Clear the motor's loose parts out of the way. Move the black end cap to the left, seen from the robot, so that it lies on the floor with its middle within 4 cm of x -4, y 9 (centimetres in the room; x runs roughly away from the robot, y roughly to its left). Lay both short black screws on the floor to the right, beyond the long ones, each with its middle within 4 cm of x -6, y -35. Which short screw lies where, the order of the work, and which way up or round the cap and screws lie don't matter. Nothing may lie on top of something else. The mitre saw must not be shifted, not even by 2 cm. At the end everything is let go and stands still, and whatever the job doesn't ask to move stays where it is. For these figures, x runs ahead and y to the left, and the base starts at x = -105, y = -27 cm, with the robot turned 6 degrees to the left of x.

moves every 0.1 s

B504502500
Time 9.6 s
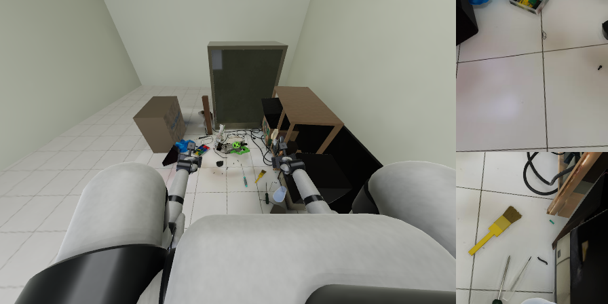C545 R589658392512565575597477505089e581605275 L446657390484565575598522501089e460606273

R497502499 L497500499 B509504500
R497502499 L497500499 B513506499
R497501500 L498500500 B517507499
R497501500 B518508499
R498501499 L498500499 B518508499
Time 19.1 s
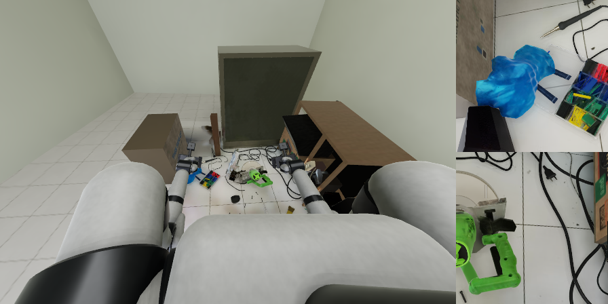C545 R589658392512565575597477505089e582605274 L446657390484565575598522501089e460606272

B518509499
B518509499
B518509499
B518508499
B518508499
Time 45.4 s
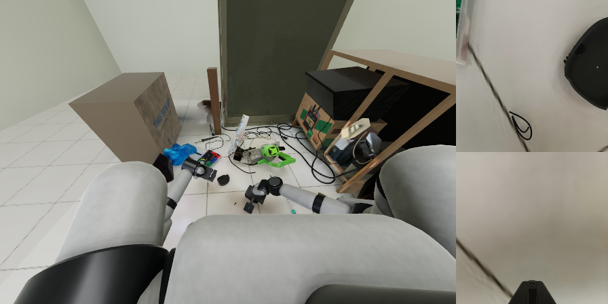C545 R542688335501600500414500551003e597591280 L476665368521587544591500457088e449601269

R498498500
R498498500
R498499500
R498499500
R498499500
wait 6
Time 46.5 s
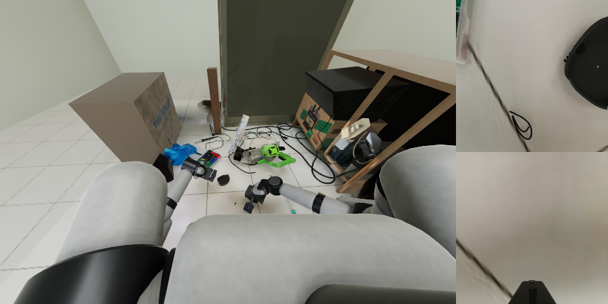C545 R542687335500600500414500551003e598590280 L476665368521587544591500458088e449601269

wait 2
R510500504502504500500
R520498508504508500500
R538499513508515500500
R548499518510520501500
R555501517510521500500
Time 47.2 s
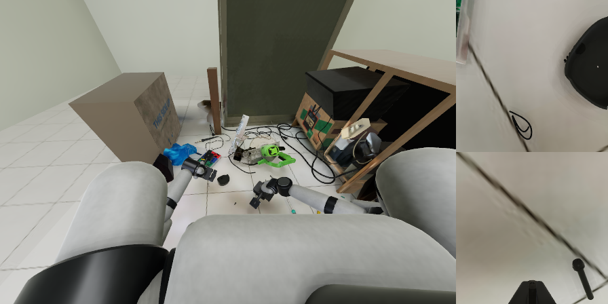C545 R557685342502599511427494568004e604588276 L476665368521587544591500458088e449601269

R555502516511521500500
R553502516511521501500
R553503515511521501500
R554503516511521500500
R554503515511521500500
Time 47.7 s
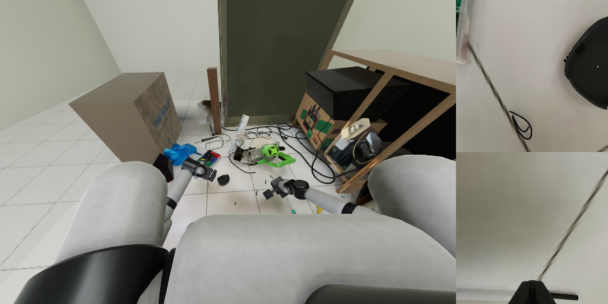C545 R582684352507595529456477587004e610586270 L476665368521587544591500458088e449601269

R556505515510520500500
R559506515509520499500
R554510515505512499500
R547513517502504500500
R530516514
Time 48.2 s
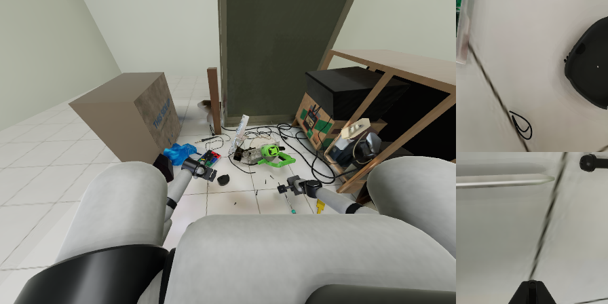C545 R608688359515593534475471592004e608588271 L476665368521587544591500458088e449601269

R520512517
R505512513
R501512508
R501508505
R503505504
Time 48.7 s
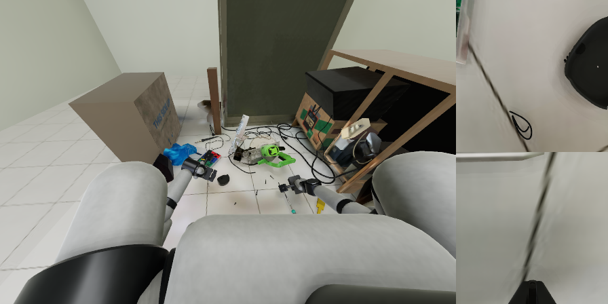C545 R611693363515593534475470592004e603591276 L476665368521587544591500458088e449601269

R504503504
R503503504
R502502503502500500514
R502501502502500500514
R503501501501500500510
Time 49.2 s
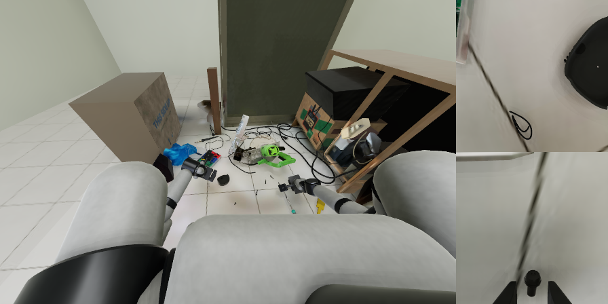C545 R611693364514593535475469592016e602591278 L476665368521587544591500458088e449601269

R503501500
R503501500
R503501500
R503501500
R503502500
R501502501
R502502499
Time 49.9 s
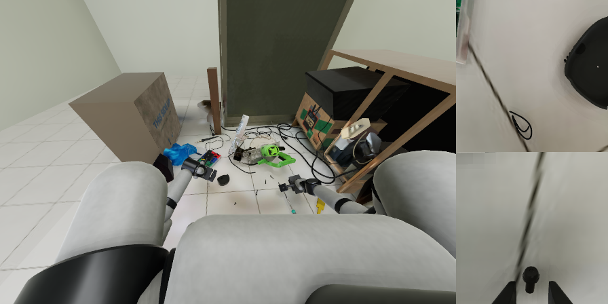C545 R612693364514592535475469592016e603591277 L476665368521587544591500458088e449601269

hold
hold
hold
R500502500
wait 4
R501502499
R498491495
R495480490
R477476481
R463480472
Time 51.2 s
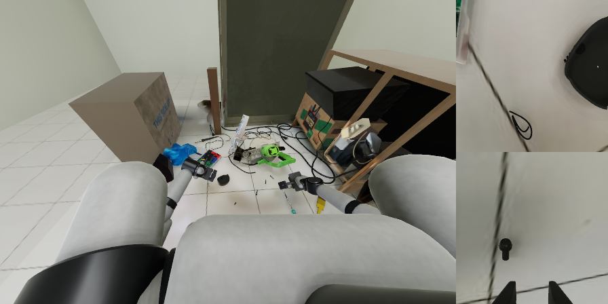C545 R606683363515591539475465590016e609588272 L476665368521587544591500458088e449601269

R445494470494495500510
R439504474492491501510
R443505480491489500506
R440502485491488501500
R438500486492487501500
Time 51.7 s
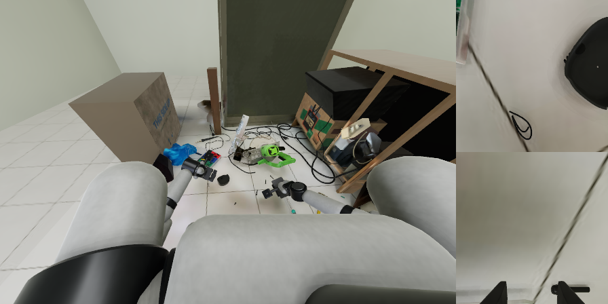C545 R578684350509596528460478589025e608588269 L476665368521587544591500458088e449601269

R438498488492487501500
R438499486491487501500
R438499487492487501500
R438500487492487501500
R439501486491487501500
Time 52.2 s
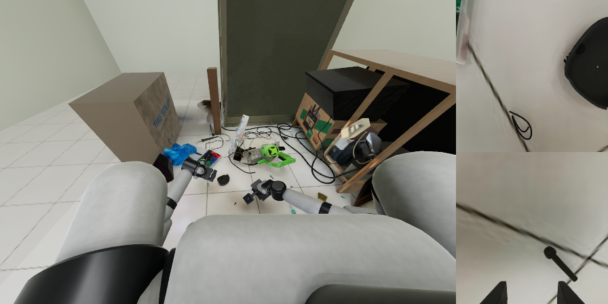C545 R547684343502599516441489580025e599593275 L476665368521587544591500458088e449601269

R441502484491487500500
R441501485492487500500
R445500486492488500500
R451500488493490500500
R465500492495492500500
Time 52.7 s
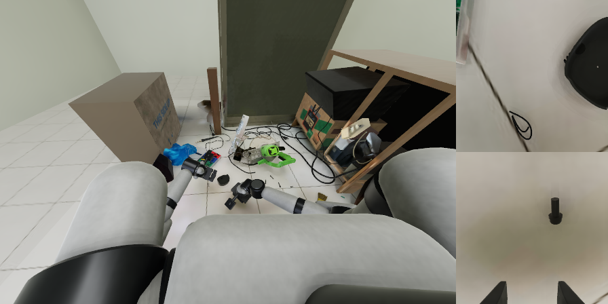C545 R521685336500600503427498568025e586597281 L476665368521587544591500458088e449601269

R475500493496494500500
R488501495498497499500
R498502496
R502502497
R502502497
R502502497
R502502497
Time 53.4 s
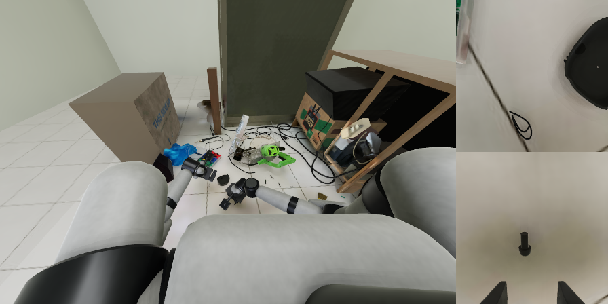C545 R516684335499600501424498565025e582598282 L476665368521587544591500458088e449601269

R502502497
R501502498
R501502499
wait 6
R501510500
R502519500499499500500
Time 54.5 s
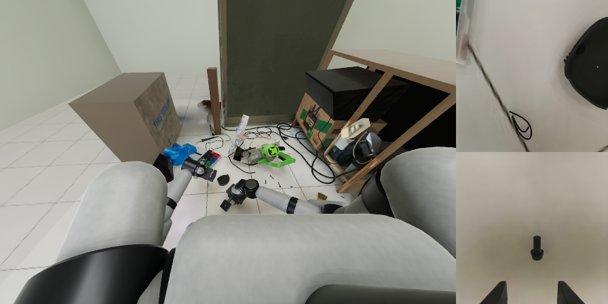C545 R518687334502600500423502564025e582598282 L476665368521587544591500458088e449601269

R501522500
R496517503
R494512503
R495511501
R496508500
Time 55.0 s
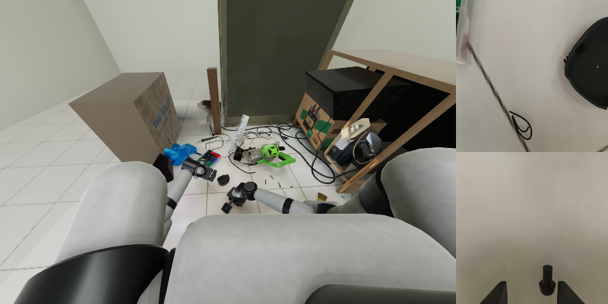C545 R518694334503600499423503564025e578599283 L476665368521587544591500458088e449601269

R497506501
R497504501
R497503501
R496502501501500502495
R497502501501500502495
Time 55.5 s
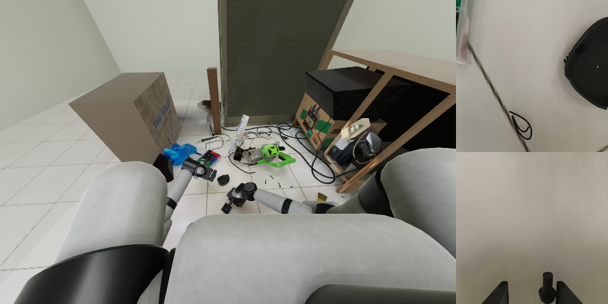C545 R518695334502600499423502563022e577599283 L476665368521587544591500458088e449601269

R497502501500500502492
R497502500500500502492
R498502500500501501492
R498502500500501501494
R498502500500501501495
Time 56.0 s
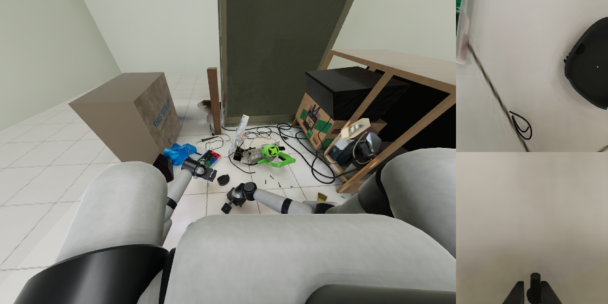C545 R518695334502600499422502563006e577599283 L476665368521587544591500458088e449601269

R498502500500501501495
R499502500
R499502500
R499502499
R499502499500500501506
R499492500
R500482501
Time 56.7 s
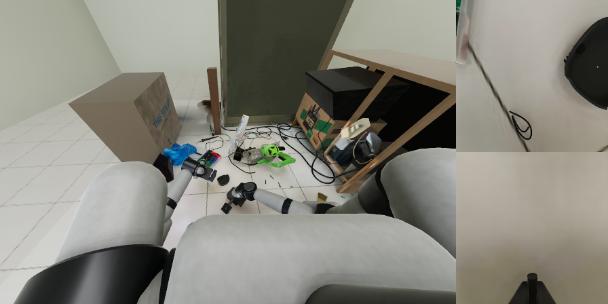C545 R517694335501600500422501563003e578599283 L476665368521587544591500458088e449601269

R504479502
R510482504
R509491503
R503497501
R498500500
